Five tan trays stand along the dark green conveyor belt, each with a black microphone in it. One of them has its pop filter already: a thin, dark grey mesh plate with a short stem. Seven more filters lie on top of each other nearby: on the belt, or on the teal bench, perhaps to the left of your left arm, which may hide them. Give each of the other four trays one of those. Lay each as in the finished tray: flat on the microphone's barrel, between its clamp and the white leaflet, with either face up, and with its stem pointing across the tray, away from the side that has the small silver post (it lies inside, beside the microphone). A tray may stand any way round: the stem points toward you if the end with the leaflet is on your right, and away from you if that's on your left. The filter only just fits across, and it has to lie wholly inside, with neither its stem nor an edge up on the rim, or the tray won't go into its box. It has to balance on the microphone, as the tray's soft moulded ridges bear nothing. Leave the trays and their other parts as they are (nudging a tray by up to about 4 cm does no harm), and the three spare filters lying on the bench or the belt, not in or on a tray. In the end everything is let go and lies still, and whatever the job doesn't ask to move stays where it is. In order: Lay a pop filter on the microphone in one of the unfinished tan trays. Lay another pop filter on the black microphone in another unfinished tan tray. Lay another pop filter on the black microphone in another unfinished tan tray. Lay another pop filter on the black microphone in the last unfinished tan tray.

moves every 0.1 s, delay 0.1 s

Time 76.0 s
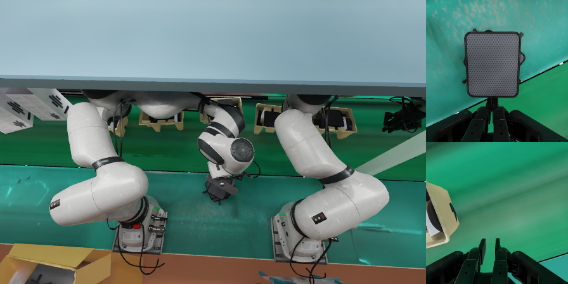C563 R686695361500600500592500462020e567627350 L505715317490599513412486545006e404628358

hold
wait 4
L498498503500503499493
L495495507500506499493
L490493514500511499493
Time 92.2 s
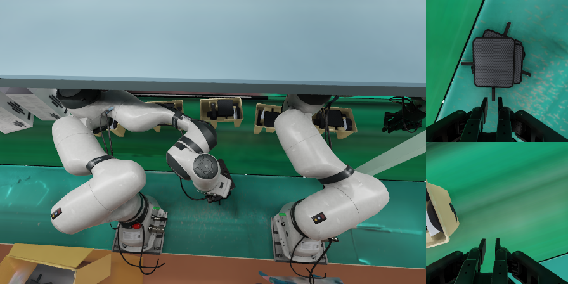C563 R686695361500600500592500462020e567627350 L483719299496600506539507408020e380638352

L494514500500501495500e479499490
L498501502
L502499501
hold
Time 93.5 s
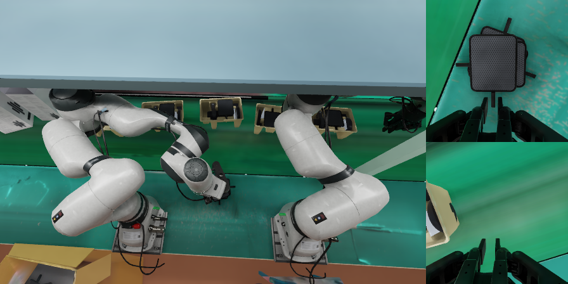C563 R686695361500600500592500462020e567627350 L481723299501600506539505408020e376638350

L501517501e505503503
L501511500e503504502
L501503500
hold
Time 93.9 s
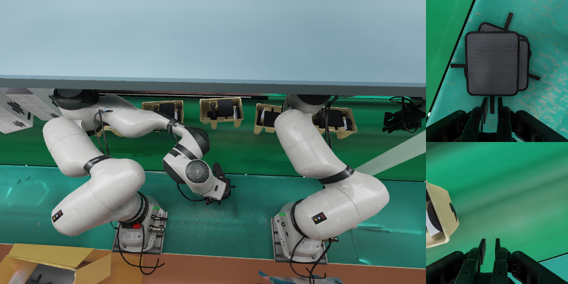C563 R686695361500600500592500462020e567627350 L481728300500600506539505408020e377639351

hold
hold
L500500500501499500480
L500500500501499500480
L500500500500500500484e505485501
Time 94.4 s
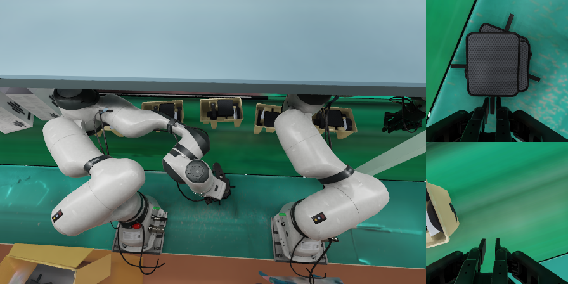C563 R686695361500600500592500462020e567627350 L481728300500600507539506408007e377638351

L500500500500500500493e503485501
L499500501500500500493
L500500500500500500493
hold
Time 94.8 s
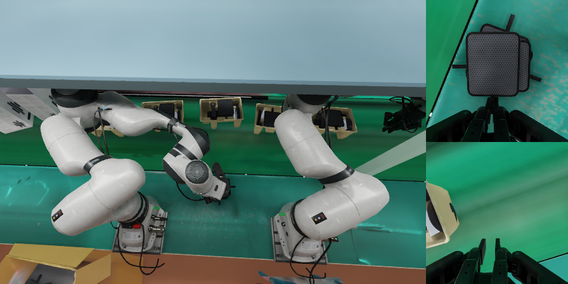C563 R686695361500600500592500462020e567627350 L481728300501600506539506408007e378635351

hold
hold
hold
hold
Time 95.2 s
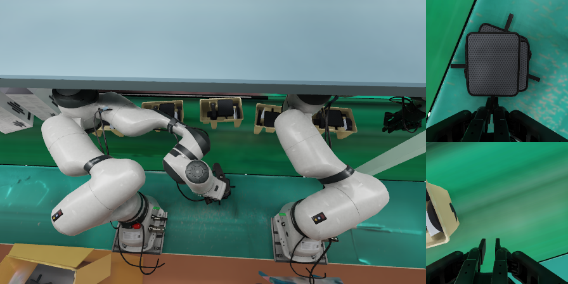C563 R686695361500600500592500462020e567627350 L481728300501600506539506408007e378635351

hold
hold
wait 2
L501488499e498502499
L501467499e493507497
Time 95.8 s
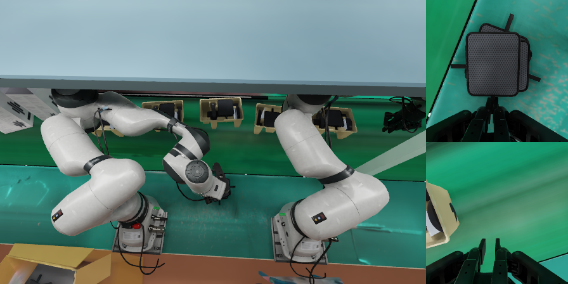C563 R686695361500600500592500462020e567627350 L482727300501600507539506408007e377635350

L498460500e490510496
L496477501e493508497
L497497499
L500502498
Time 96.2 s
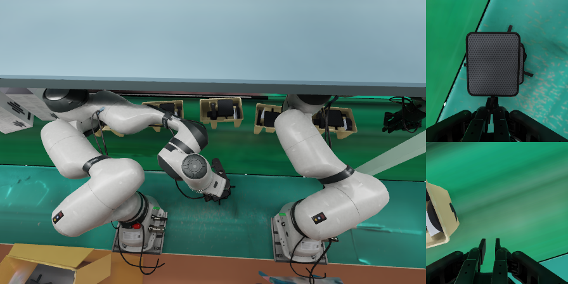C563 R686695361500600500592500462020e567627350 L481717300501600507539506408007e374637349

L502500499
L501500499
hold
hold
hold
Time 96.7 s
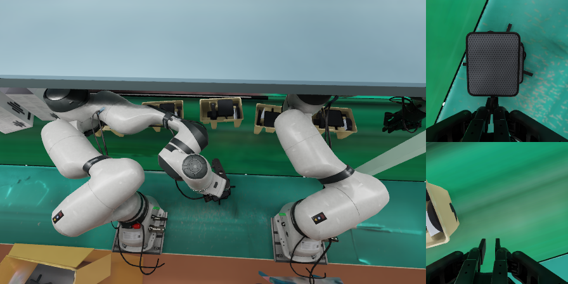C563 R686695361500600500592500462020e567627350 L481717300501600507539506408007e374637349

hold
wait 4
L500497512500498501493e495498497
L497489541500491501493e477493486
L488476575499484501493e454487468
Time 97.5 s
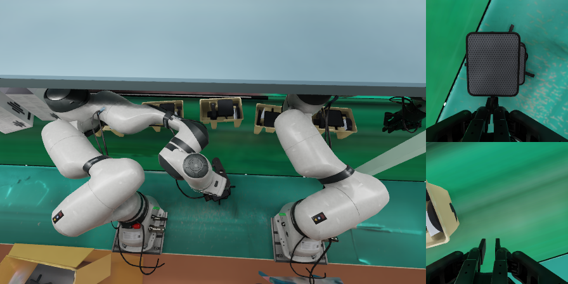C563 R686695361500600500592500462020e567627350 L482716306499600507544507411007e369636345

L471464596498480500493e437482450
L457459592498480500493e438480441
L457462571499484499493e456482449
L473474539499490500493e479487471
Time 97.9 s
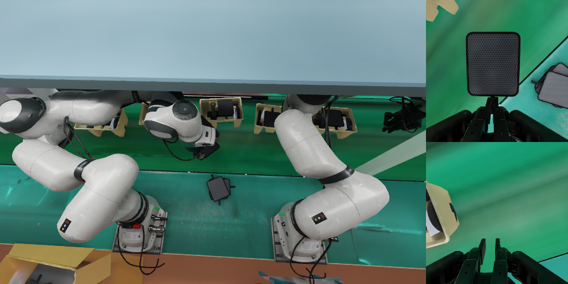C563 R686695361500600500592500462020e567627350 L467700343499600505568504427007e352632330

L491490513499497500493e495493492
hold
L503501498
hold
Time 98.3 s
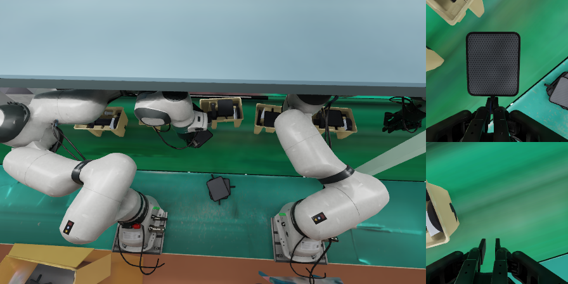C563 R686695361500600500592500462020e567627350 L465698346499600503570503429007e348630324

hold
hold
hold
hold
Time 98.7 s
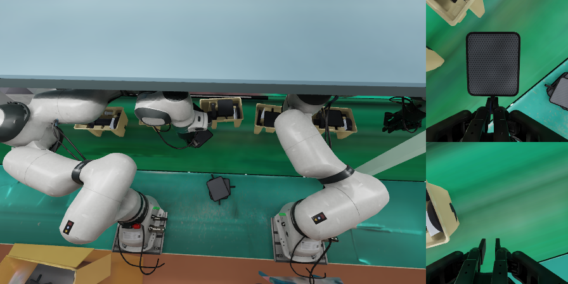C563 R686695361500600500592500462020e567627350 L465698346499600504570503429007e347629324

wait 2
L495499505500499500493
L491499510500497500493
L481498522500494500493e490483480
L474498528500493500493e488481475
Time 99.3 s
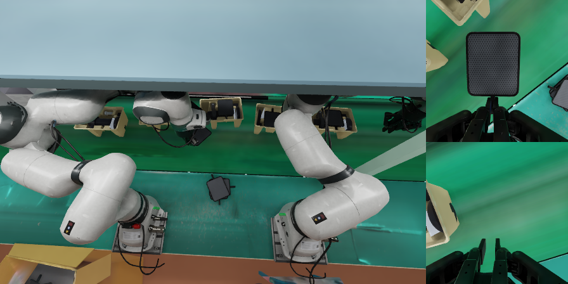C563 R686695361500600500592500462020e567627350 L461698351499600504574504432007e345628320

L462498536499491500493
L454498539498489499493
L445501540498488499493
L441502538499488499493e486497461
